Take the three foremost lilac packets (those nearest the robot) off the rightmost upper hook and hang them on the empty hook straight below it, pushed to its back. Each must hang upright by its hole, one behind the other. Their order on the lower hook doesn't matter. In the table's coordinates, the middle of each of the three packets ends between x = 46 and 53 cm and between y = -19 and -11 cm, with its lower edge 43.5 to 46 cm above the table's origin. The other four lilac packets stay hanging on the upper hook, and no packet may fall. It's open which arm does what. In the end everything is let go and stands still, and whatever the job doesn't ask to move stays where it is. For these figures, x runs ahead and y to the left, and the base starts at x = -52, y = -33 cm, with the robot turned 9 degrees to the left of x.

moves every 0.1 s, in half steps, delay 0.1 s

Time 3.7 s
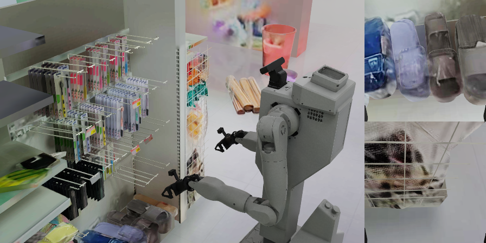C528 R563891903444562555560485579090e676860803 L480888768429559538556514582089e611859689 E500536

L515492463500496503500 B520496489
L514492463500496503500 B520496489
L513492462501496502500 B520496489
L514492460501496502500 B520497489
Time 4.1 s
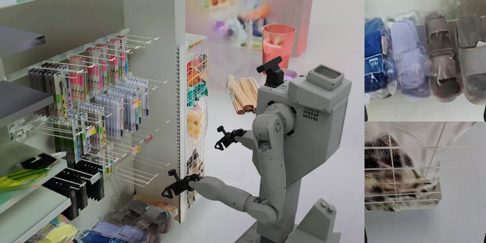C528 R563891908445562556562485577090e674860805 L480888769429559538556515581089e611858689 E500536

L514492460 B520497489
L516494463500496503500 B520497489
L516494463 B520496490
L516494463501496502500 B521496490
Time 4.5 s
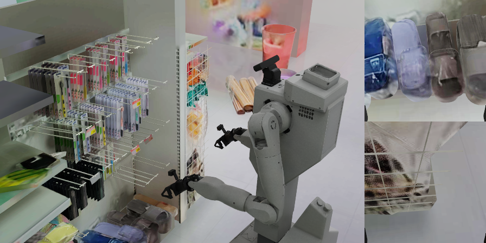C528 R563891914446562558563485576090e672860808 L480888768429559538556515581089e610856689 E500536

L514492461 B521496489
L515492463501494502500 B521496489
L517492464 B520497489
L516494464 B520497489
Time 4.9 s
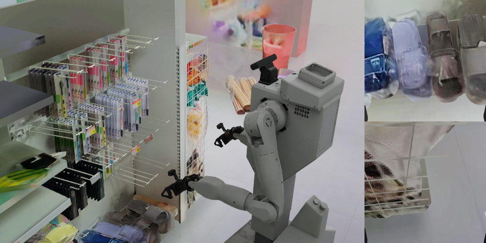C528 R564891919448562559565485574090e670860811 L480888768429559538556515581089e611855690 E500536

L516494461501496501500 B520497489
L515494460 B520496489
L516492464501496501500 B520496489
L515492464500496503500 B520496489
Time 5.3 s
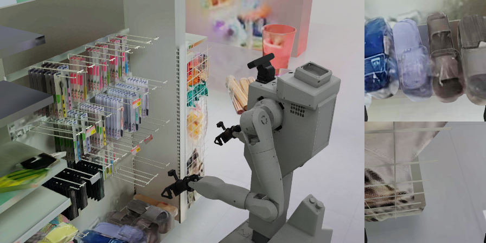C528 R564891924449562560567485573090e667860814 L480888768429559538556515582089e611852690 E500536

L515492461500496503500 B520496489
L517494462500496500500 B520497489
L516494462500496500500 B520497489
L516492465501496501500 B520497489
